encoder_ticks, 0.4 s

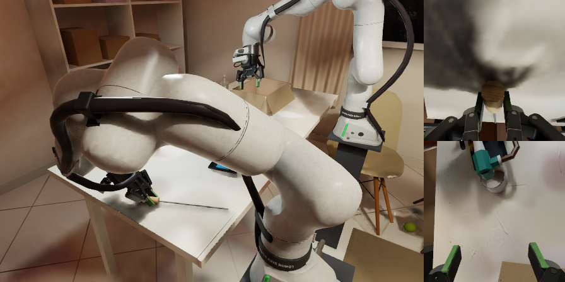R joints 17 10 -12 -119 33 110 -97, 496 -323 206, -27 46 -85, 96 1 -29, 86. L joints -127 -54 125 -109 29 107 -43, 472 450 21, -51 -24 -82, 44 -90 -1, 25. Camera -104 936 642, 49 -73 -48, -83 -55 -1
2244,2165,1906,697,2426,3297,945,86,599,1431,3475,806,2373,3267,1564,25

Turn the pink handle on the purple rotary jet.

2244,2165,1906,697,2426,3297,945,86,634,1465,3428,796,2353,3231,1563,0
